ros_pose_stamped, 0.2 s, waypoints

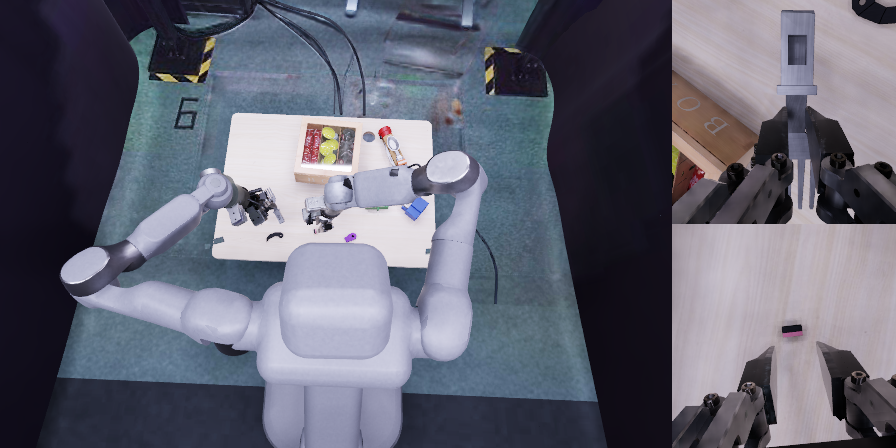R 368 75 40, -7 25 -97, 96 27 0, 29. L 411 226 120, 19 -40 -89, -34 83 -45, 13. Camera -40 0 1374, 30 1 -95, 4 -100 0
right_pose: {position: {x: 0.3683, y: 0.0749, z: 0.0405}, orientation: {x: -0.597, y: -0.792, z: -0.077, w: 0.104}}
right_gripper: {position: 0.0295}
left_pose: {position: {x: 0.4112, y: 0.2260, z: 0.1197}, orientation: {x: -0.191, y: 0.954, z: -0.223, w: 0.055}}
left_gripper: {position: 0.0125}

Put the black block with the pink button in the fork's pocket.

right_pose: {position: {x: 0.3684, y: 0.0766, z: 0.0362}, orientation: {x: -0.596, y: -0.792, z: -0.078, w: 0.104}}
right_gripper: {position: 0.0294}
left_pose: {position: {x: 0.4123, y: 0.2251, z: 0.1201}, orientation: {x: -0.191, y: 0.954, z: -0.223, w: 0.055}}
left_gripper: {position: 0.0000}
